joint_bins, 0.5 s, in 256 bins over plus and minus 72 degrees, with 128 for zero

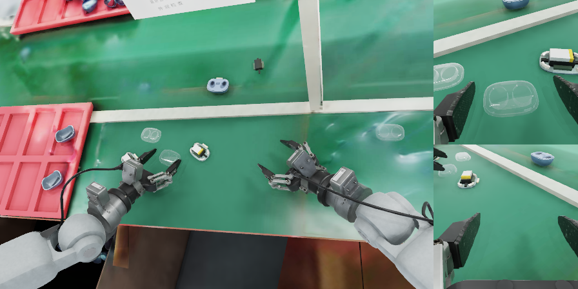R joints -37 26 -28 108 53 1 -10, 482 -67 47, 57 74 -35, 79 -61 -1, 80. L joints 39 -14 35 -119 -66 -4 -23, 484 212 23, 82 -33 -47, -37 -93 0, 77. Camera 145 -196 846, 39 29 -87, 12 -96 -27

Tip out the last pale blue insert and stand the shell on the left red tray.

128 128 128 128 128 128 128 201 116 113 124 142 128 141 140 195
